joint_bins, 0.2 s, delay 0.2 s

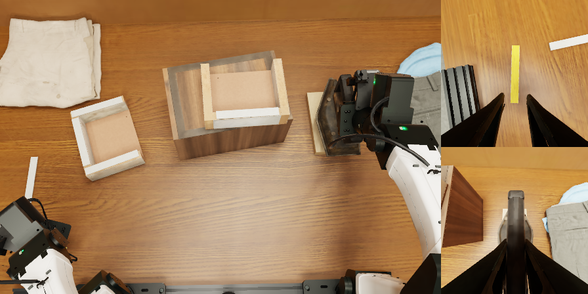R joints -3 83 58 -27 -3 -4, 382 -265 163, 61 1 -79, 3 -100 1, 26. L joints 42 54 23 -37 -15 -32, 117 415 58, 10 44 -89, 97 -23 0, 37. Camera 27 23 907, 35 0 -94, -2 -100 -1

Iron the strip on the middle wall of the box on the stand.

128 133 123 134 128 129 0 128 128 128 128 128 128 98
